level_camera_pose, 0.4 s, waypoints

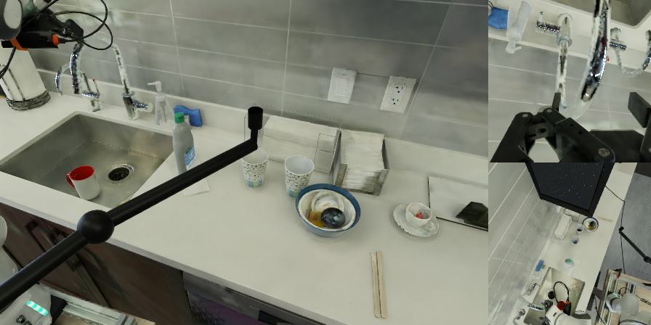R -535 339 960, 6 75 66, -100 2 6, 77. Camera 722, -1 65 76, 100 1 0
R366585490506575566400502506077

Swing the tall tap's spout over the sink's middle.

R365578482504575566400500506084
